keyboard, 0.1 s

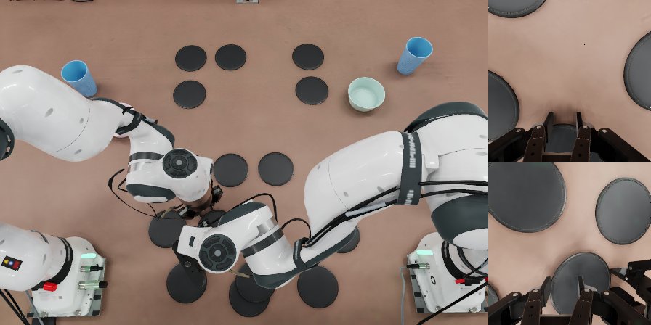R -94 996 144, -11 97 21, -54 -23 81, 42. L -134 1021 240, 3 100 -4, 83 0 55, 36. Camera 1032, -1 93 36, 100 2 0

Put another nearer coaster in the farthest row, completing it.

L> x1
